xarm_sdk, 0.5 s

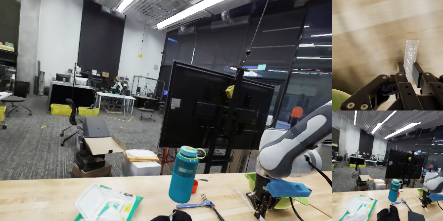R 523 -157 14, -3 -8 -100, 30 95 -9, 18. Camera 201 499 419, 88 -45 -12, -43 -88 19
arm.set_servo_cartesian([522.8, -157.4, 14.2, -175.0, -0.3, 162.3])
arm.set_gripper_position(179)

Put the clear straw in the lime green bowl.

arm.set_servo_cartesian([516.6, -162.9, 12.2, -174.0, 0.1, 163.2])
arm.set_gripper_position(102)
